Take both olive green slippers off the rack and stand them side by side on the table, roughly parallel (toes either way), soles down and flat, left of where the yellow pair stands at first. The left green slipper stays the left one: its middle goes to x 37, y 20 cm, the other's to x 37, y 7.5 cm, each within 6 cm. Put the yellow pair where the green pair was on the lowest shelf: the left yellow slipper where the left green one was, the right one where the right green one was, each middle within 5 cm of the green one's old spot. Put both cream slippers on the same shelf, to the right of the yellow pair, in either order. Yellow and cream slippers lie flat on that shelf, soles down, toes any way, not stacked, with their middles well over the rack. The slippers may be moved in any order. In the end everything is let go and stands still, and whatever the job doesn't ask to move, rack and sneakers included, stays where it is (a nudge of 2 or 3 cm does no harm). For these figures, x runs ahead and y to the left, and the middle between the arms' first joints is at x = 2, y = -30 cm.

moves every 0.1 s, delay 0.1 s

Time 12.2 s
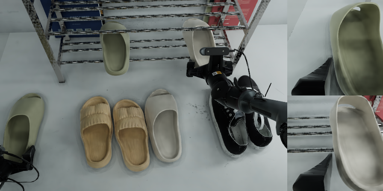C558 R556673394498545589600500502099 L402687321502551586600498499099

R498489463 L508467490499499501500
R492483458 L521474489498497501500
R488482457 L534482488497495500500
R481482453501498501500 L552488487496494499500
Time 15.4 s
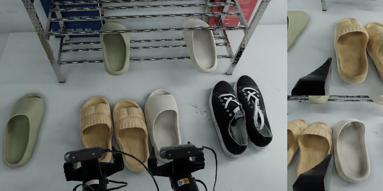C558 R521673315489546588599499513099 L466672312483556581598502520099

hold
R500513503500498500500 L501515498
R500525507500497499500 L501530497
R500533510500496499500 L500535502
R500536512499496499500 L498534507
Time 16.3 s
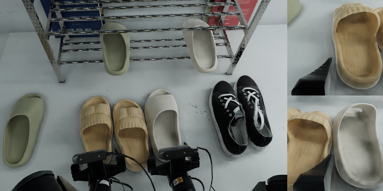C558 R521687320486546588599499516099 L466688316483557580598503519099

R498510505 L498506509
R498505504 L499503506
R498502502499499500460 L499500503502500500460
R499501501499499500460 L499499501502500500460
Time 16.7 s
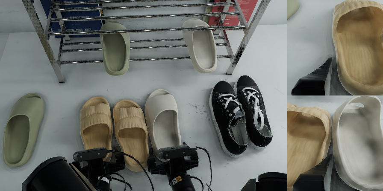C558 R521691322486546588599499516093 L466691318483557581598503519092

R499501500499499500460 L499498500501500500460
R499500500499499500460 L499497499501500500460
R499490500499499500460 L499488500501500500460
R498480501 L500479500501500500460
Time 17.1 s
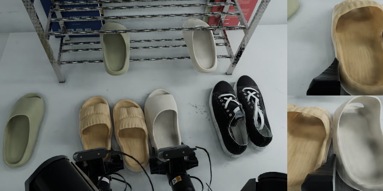C558 R520691322486546588599499516087 L466690319483556581598503519078

R498464504 L499465503
R499449508 L498456505
R499443515 L497452511
R499444520 L496452515
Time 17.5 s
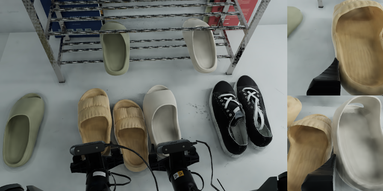C558 R519681323485548587598498518086 L466679320483555582598502519077

R499454519 L497461515
R499463516 L498468513
R500476509 L500482507
R500485504 L501491503
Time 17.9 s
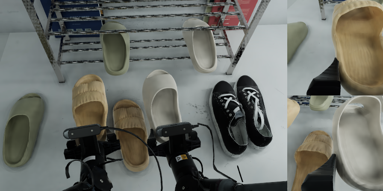C558 R519668328486547587599498517086 L464666325482556581598503520077

R500490502 L502496501
R499491502 L502496501
R499491502 L502496501
R499490502 L502496501
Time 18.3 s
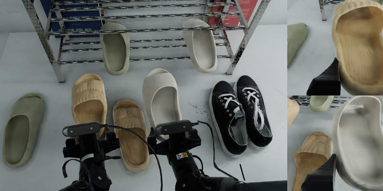C558 R519668328486548587598498517086 L464666325482556581598504520077

R499492502 L502497501
R500495501 L502498501
R500498500
hold
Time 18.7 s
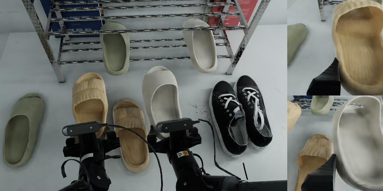C558 R519665329485547587599499517086 L465665325483556581598502519077

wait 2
R502500511 L496500512
R504500523500501500490 L493499524
R506499545 L488499546501502500490
R507499561502501499490 L485500562501503501490
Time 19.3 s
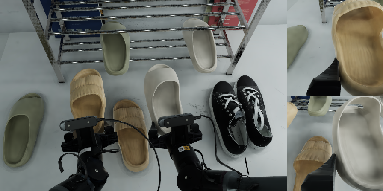C558 R520664336486547587599501515086 L462664332482556581598501521077

R508502572502501498490 L482501573501503501490
R509504575502501497490 L481501578501503501490
R507505577 L481502579500503501490
R506505577501499498490 L481502579
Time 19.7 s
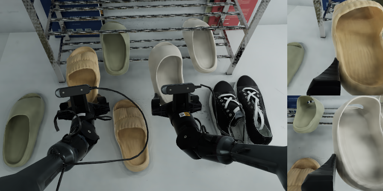C558 R523664361489546588599501511086 L455664359484554582598501518077

R501506575 L485504578
R498508572 L488505576
R495513559500498497490 L491510563
R495519546 L494515550
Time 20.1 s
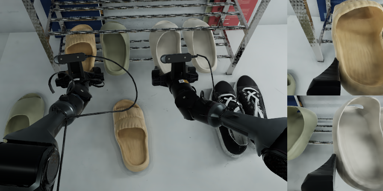C558 R523664386489544589599500512086 L450665385485554583599502516077

R496525527 L496521530
R497527513 L498523516
R497521504 L499517506
R496512502 L500509503
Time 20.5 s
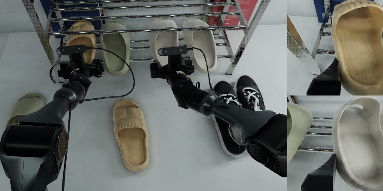C558 R523672393490545589599499512086 L448672392485556582599502516077

R497505501499499500514 L500502502501500499523
R497505501499499500514 L500501501501500499523
R497505500499499500511 L500502501500500499519
R498507499 L499503500
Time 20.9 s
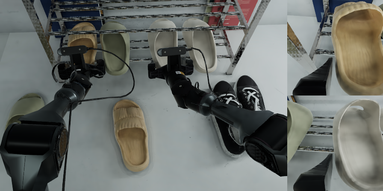C558 R522671394490544589599499512099 L449671393486555583599501516099

R499508499 L499504499
R499507499 L500504499
R500506499 L501504499
R500504499 L501504499
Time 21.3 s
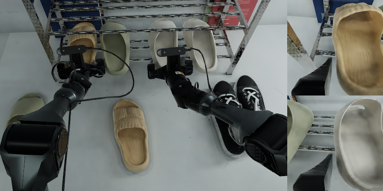C558 R522672393489545589599499513099 L448671393486555583599501516099

R501502500 L501503499
L501502499
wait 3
R501496488 L502496489
R502491477 L503491479
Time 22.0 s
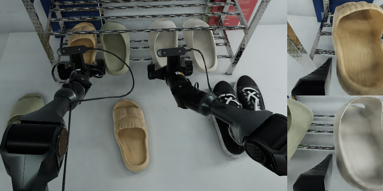C558 R522673393489546588599499513099 L448672392486555582599501516099

R505481461 L506483470
R506468451 L509475466
R521466451504500501500 L518471473502502502500
R536469455504500501500 L524472480502503502500
